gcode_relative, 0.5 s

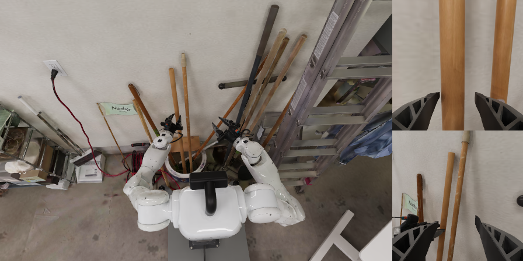R 449 -96 1019, 81 58 -11, 58 -81 0, 49. L 640 139 811, 91 -37 -16, -36 -93 8, 45. Camera -143 42 2003, 49 -2 -87, -6 -100 -1

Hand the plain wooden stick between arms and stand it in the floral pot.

T1 G91 G1 X0.0 Y0.0 Z0.0 A0.0 B0.0 C0.0 S49.5
T2 G91 G1 X-20.3 Y8.5 Z3.1 A0.0 B0.0 C0.0 S45.4
